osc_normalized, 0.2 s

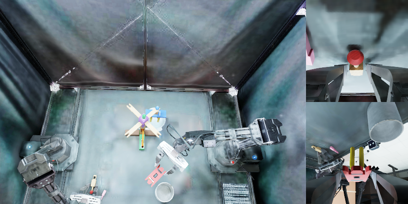R -116 -88 231, -47 47 -75, -71 -71 0, 43. L -173 265 14, 64 -7 -77, 10 99 0, 29. Camera -253 -18 1228, 43 -3 -90, 1 -100 3

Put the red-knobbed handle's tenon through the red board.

[0.000, 0.000, 0.000, 0.000, 0.000, 0.000, 1.00, 0.000, -0.001, 0.000, 0.000, 0.000, 0.000, 1.00]
